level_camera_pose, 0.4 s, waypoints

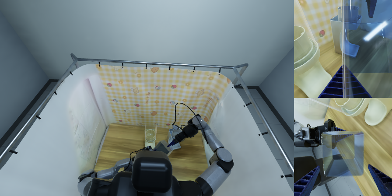R 192 1008 401, -73 64 -25, 51 75 42, 102. L 81 1116 408, 74 31 60, 62 1 -78, 2. Camera 1278, 0 75 66, 100 -1 0
R548752350427564475551575542102 L520779352574531560562501422002

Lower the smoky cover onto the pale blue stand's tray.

R536762346427564475551575542103 L520779352574531560562501422000
